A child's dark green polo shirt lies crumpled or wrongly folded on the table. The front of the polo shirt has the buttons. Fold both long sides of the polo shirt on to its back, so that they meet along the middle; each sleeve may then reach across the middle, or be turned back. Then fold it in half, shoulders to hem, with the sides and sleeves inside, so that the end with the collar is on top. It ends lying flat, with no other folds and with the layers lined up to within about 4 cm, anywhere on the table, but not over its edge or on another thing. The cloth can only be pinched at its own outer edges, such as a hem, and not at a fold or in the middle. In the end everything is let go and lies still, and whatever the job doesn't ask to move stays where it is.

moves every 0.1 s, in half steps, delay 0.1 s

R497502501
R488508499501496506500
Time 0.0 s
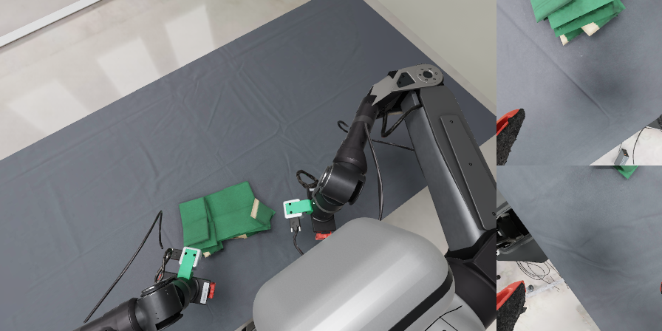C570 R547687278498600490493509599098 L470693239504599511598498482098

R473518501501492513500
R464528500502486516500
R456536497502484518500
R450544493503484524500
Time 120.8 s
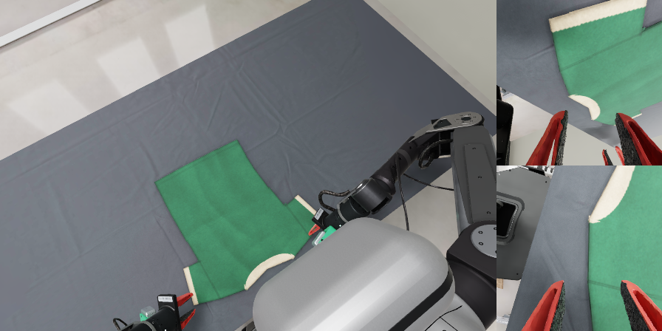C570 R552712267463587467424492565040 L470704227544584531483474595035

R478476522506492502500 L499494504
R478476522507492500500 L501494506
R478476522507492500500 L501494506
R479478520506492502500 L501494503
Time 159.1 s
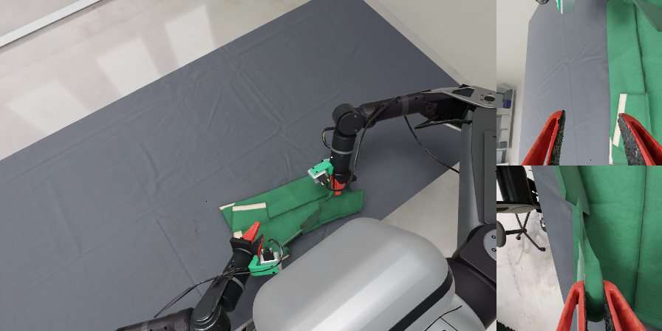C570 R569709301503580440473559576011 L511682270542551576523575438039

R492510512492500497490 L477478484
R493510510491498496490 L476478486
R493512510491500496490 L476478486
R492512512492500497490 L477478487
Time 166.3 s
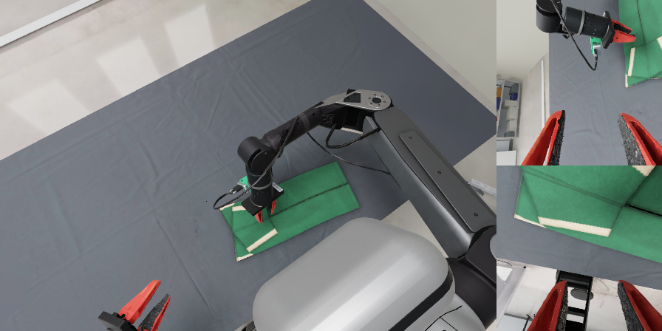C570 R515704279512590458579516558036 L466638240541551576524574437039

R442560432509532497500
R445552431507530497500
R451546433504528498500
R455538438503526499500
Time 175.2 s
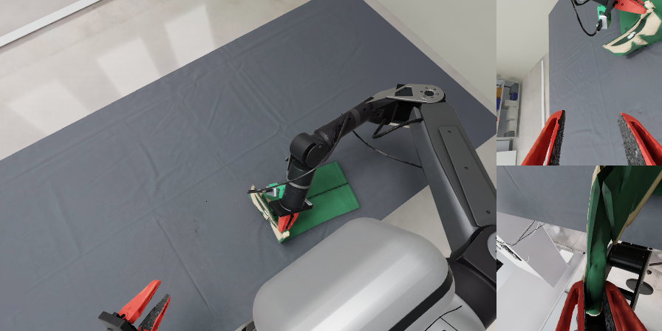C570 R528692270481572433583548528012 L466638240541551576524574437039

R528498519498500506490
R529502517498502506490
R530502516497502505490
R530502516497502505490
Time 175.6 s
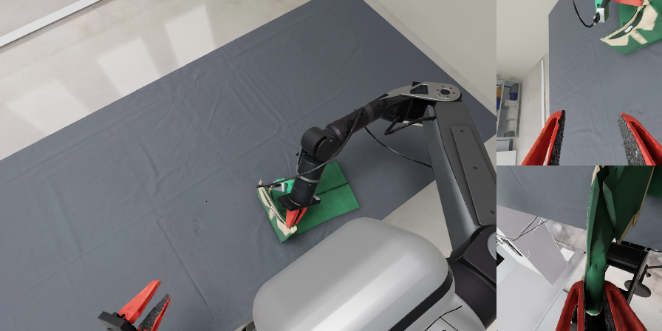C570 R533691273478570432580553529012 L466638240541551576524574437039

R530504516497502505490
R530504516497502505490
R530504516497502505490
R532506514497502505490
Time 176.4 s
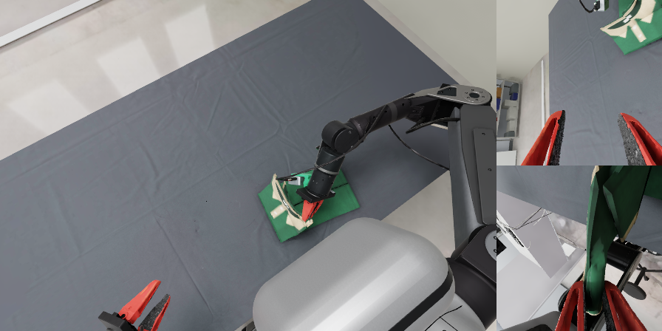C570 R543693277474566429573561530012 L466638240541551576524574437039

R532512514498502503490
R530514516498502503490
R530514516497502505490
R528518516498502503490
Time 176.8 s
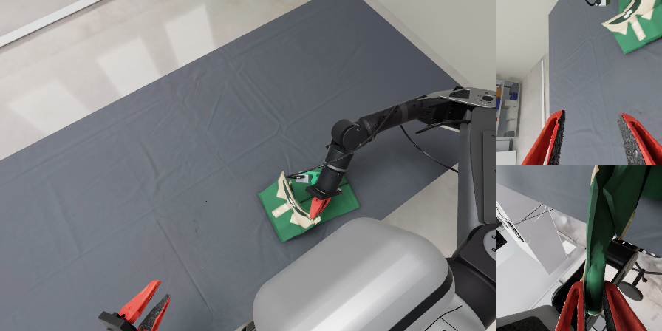C570 R549694279472563428569565530012 L466638240541551576524574437039

R524522514499502502490
R524524511499502502490
R525524510498500503490
R527524511
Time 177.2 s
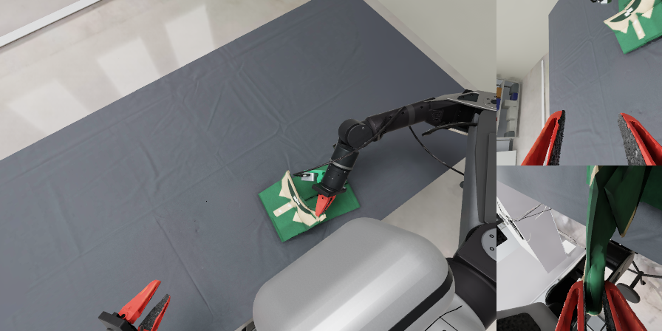C570 R553697281471562427567568531012 L466638240541551576524574437039

R525524512499502502490
R525524512499500502490
R525526512499500502490
R527522511498502503490
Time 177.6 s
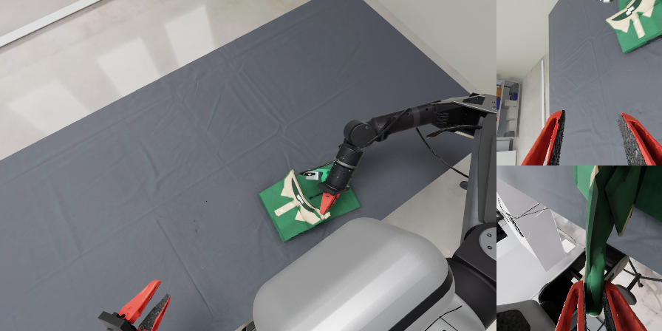C570 R557701283469561427564570531012 L466638240541551576524574437039

R531516511496502502490
R534516514496502502490
R533516515498502503490
R533516512
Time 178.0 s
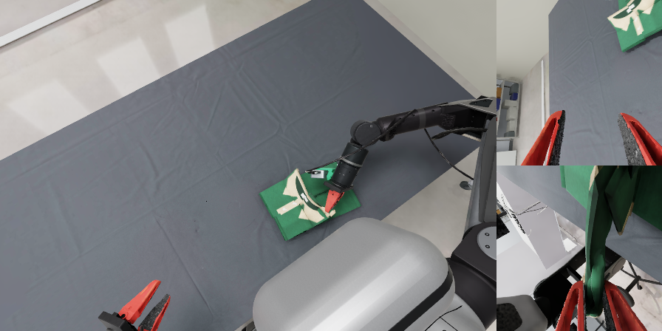C570 R561704285467558425560574531012 L466638240541551576524574437039

R533514512497504501490
R533514512496502502490
R534516514496502502490
R534514514
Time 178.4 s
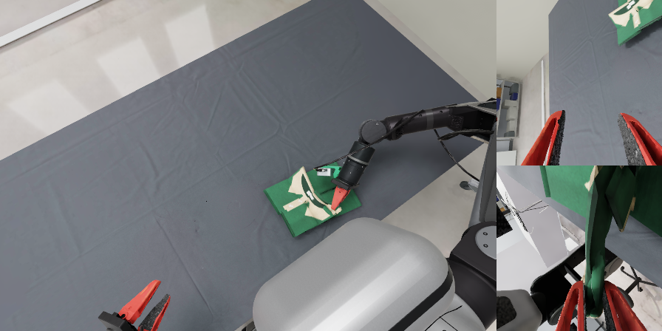C570 R566706287465556425557576530012 L466638240541551576524574437039

R534514514497502501490
R534512514498502503490
R534514514
R534514514497502501490
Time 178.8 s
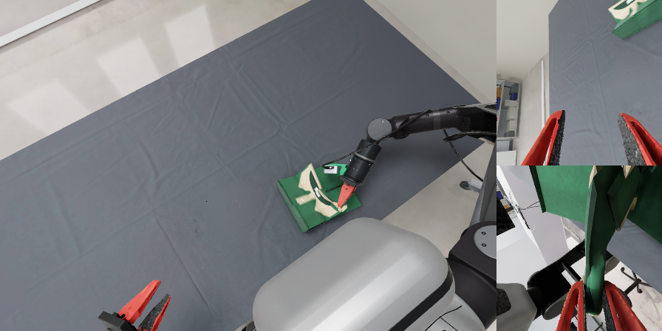C570 R572707290463553424555579529012 L466638240541551576524574437039

R533512512
R533512512497502501490
R533512512496502502490
R523510508
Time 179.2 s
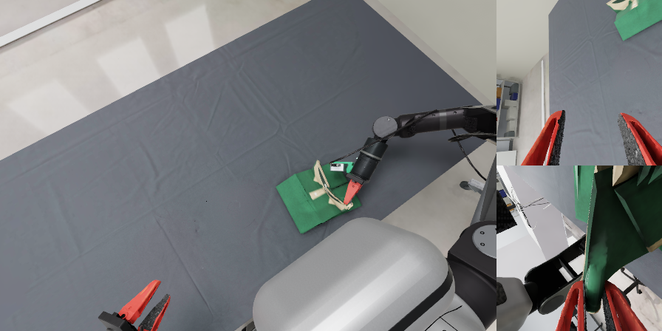C570 R578709292461551423552581527012 L466638240541551576524574437039

R523510506
R526512508
R531514511
R533514512
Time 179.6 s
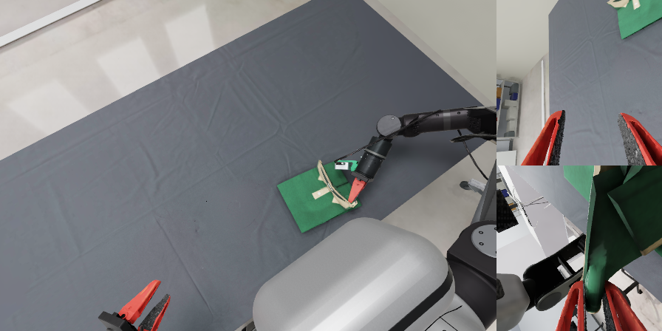C570 R581711294461551423552581527012 L466638240541551576524574437039

R533514512498502499490
R533516512
R532516510
R532514510
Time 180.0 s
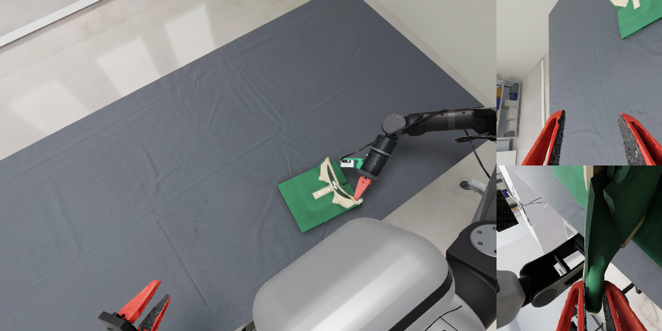C570 R586713296461550423552581526012 L466638240541551576524574437039

R523510506
R523512506498500499490
R526514508
R531516511
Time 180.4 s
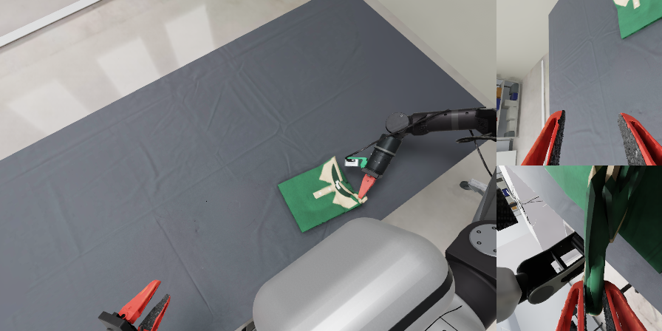C570 R591715298461549422551582526012 L466638240541551576524574437039

R529516510
R529518510498502499490
R532518510
R532520510
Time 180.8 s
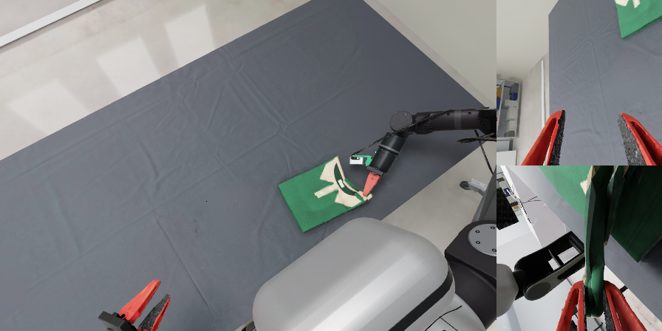C570 R595717300459548422550583525012 L466638240541551576524574437039

R532518510
R523514506
R512508501499500497525
R506504499500500500525
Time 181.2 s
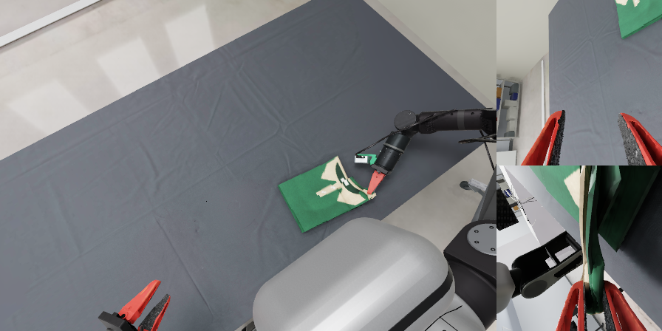C570 R599719301460549423551582525017 L466638240541551576524574437039

R506504499500500500519
R506504499
R504504501
hold
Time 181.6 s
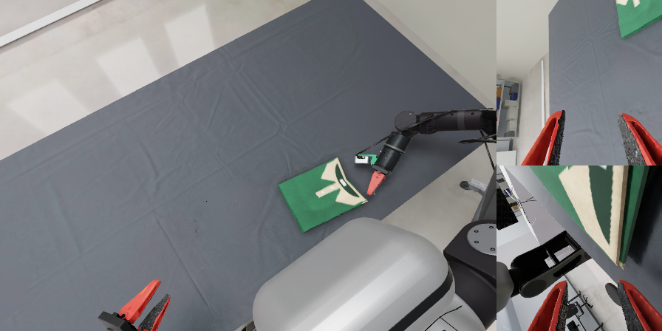C570 R599719301460549423551582525036 L466638240541551576524574437039

hold
R510470514
R518440531
R511418529
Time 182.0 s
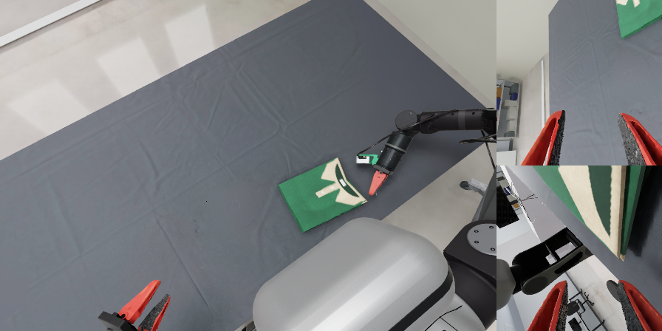C570 R602715303461548421552582524036 L466638240541551576524574437039

R502408518
R499404509
R500404510
R500438510
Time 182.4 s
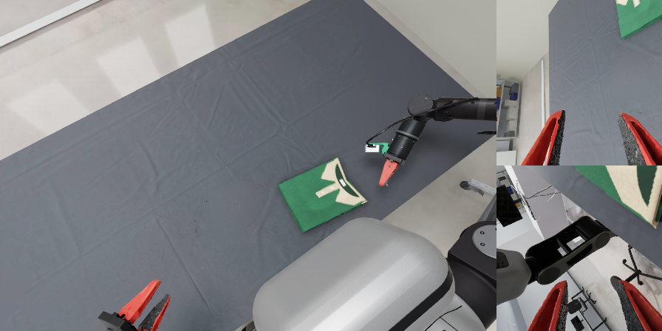C570 R602700304461548421552582524036 L466638240541551576524574437039

R500474510
R499494504
hold
hold
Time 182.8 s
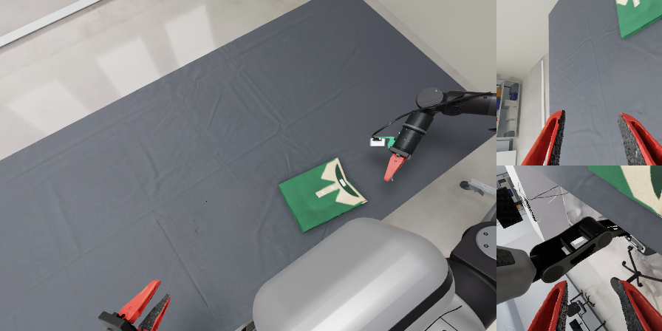C570 R602695306460549423552582525036 L466638240541551576524574437039

hold
hold
hold
hold
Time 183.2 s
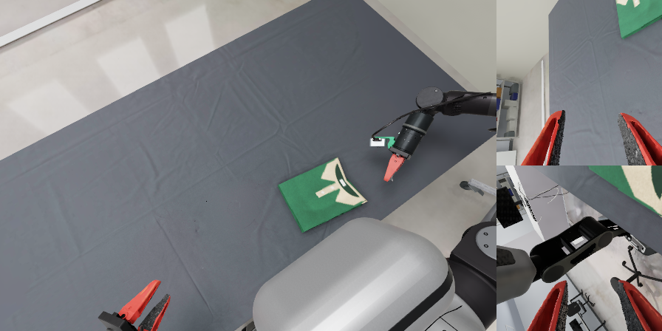C570 R602695305460549423552582525036 L466638240541551576524574437039

hold
hold
hold
hold
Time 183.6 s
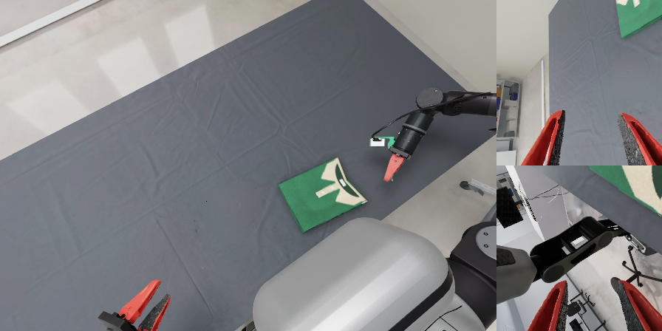C570 R602695305460549423552582525036 L466638240541551576524574437039

hold
hold
hold
hold
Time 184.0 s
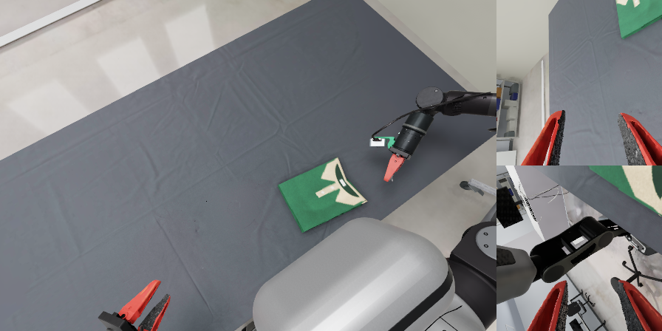C570 R602695305460549423552582525036 L466638240541551576524574437039

done
